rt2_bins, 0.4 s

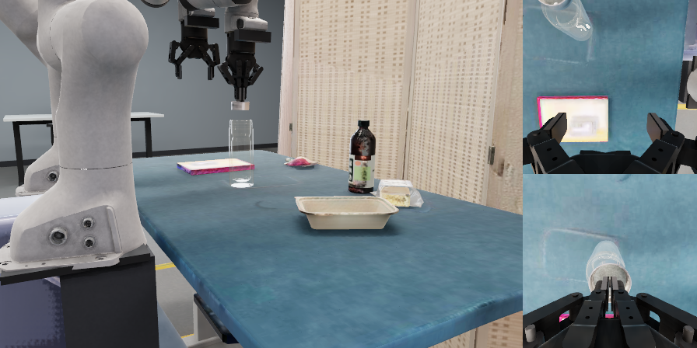R 401 90 251, -2 1 -100, -100 -5 2, 3. L 327 246 299, -2 -2 -100, -100 -2 2, 85. Camera -67 -983 258, 44 88 -19, 90 -44 0

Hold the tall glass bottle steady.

0 128 128 127 129 129 129 254 128 128 128 128 128 128 0
